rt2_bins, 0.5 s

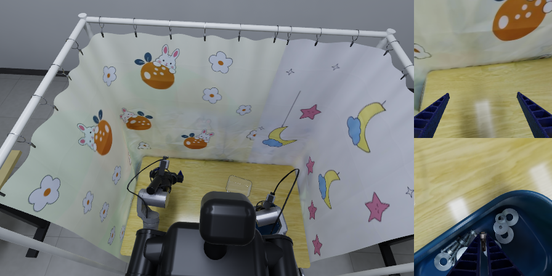R 297 -301 37, 40 -15 -90, -36 -93 0, 10. L 437 226 241, 81 -11 -58, -13 -99 1, 103. Camera -122 40 1386, 56 0 -83, 4 -100 3

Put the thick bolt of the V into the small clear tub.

0 151 167 174 127 124 133 255 128 128 128 128 128 128 0
